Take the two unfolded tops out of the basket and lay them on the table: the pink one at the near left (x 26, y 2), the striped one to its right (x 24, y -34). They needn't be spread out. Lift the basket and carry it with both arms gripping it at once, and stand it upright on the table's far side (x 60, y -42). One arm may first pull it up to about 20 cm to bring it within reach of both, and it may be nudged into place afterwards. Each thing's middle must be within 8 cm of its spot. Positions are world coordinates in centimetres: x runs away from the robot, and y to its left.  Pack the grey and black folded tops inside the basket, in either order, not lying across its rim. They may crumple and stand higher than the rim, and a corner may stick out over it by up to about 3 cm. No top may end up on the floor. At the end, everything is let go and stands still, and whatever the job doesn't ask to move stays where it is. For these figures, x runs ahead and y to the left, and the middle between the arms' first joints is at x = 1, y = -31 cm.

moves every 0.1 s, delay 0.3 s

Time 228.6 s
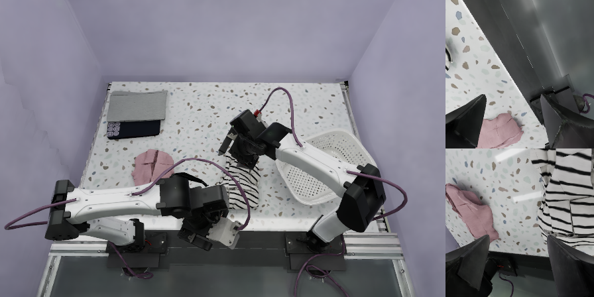C561 R513698356472587541582543463072 L485703298531594483465495406069

R591490492504516493500 L549484528489458493500
R591492489504516493500 L550485529490458493500
R589495484504517493500 L550486531490457493500
R588497481504517493500 L550486534491457494500
R585499477504517493500 L550487536491456494500
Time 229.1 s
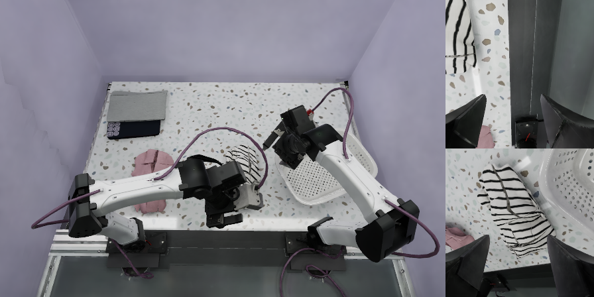C561 R550694355492588546574536443072 L501700307541591490513483402069

R583500476504516494500 L550488539492455494500
R580501476504515495500 L549489540493455494500
R578501477504513495500 L548490541493454495500
R574504478505512494500 L547491541493454495500
R572508480506511493500 L546492542493454495500
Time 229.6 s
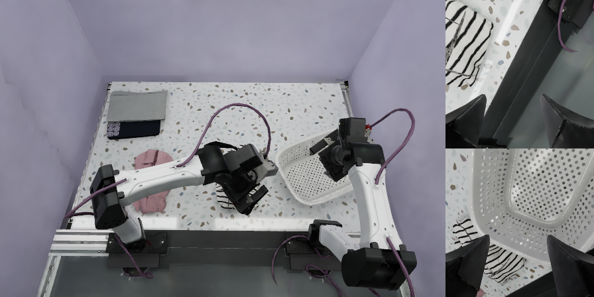C561 R587695345517588544553530421072 L517699316546589499557469423069

R548518486507508493500 L544494543493453495500
R528524493508505492500 L544494543494453496500
R510515504509499492500 L542498542494453496500
R507500510511498492500 L539501540494453497500
R510486516512498492500 L530513534493453498500
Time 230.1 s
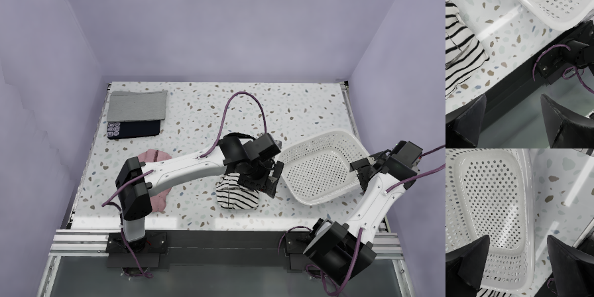C561 R611705331529590533532524408072 L534699326546588511585460465069

R510487516511498493500 L525521530492454499500
R507489513509498495500 L517524524494460499500
R506490512508498495500 L515520521496465499500
R506490512508498496500 L511508517500476498500
R506490511508498496500 L509499513503485497500
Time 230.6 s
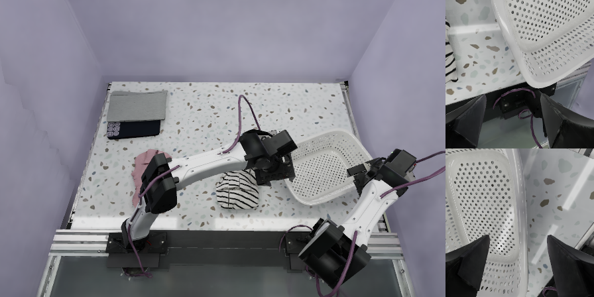C561 R611707331532588536533525409072 L547707335538590522590458516069

R505490512508498496500 L508493511505492497500
R505490512508498496500 L507492509506495498500
R506490512508499496500 L505493508506497499500
R505490512508499496500 L505493507506497499500
R505490512508499496500 L505494507506498500500
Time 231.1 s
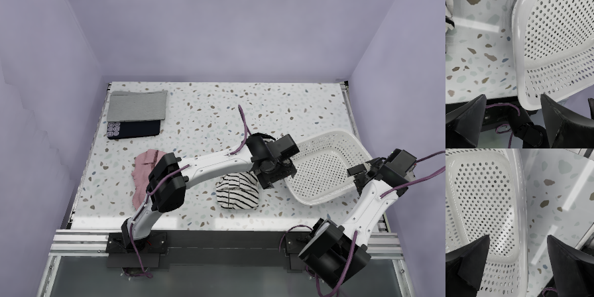C561 R611707331532588536534525409072 L548710337534591524585459534069

R505490512509498496500 L504493507506498500500
R506490512509499496500 L504493507506498500500
R505490512509499496500 L504493507505498500500
R505490511508499496500 L504493507505498500500
R505490511508499496500 L504493507505499500500
